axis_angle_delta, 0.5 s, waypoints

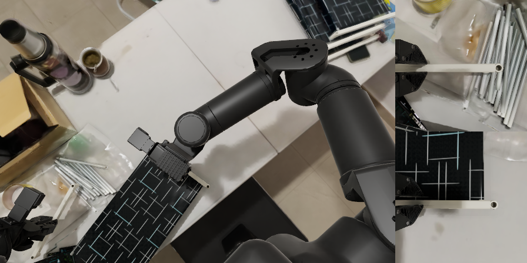R 285 -29 75, -1 3 -100, 27 -96 -3, 13. L 388 389 80, 0 -1 -100, -90 -43 0, 13. Camera 224 -62 872, 13 -10 -99, -62 -78 0

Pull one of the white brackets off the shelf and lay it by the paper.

right position: -2.1 5.5 0.0; rotation: 0.01 -0.05 -1.00 3.8; gripper: 0.0
left position: 2.3 4.5 -0.5; rotation: 0.03 -0.01 -1.00 10.0; gripper: 0.0
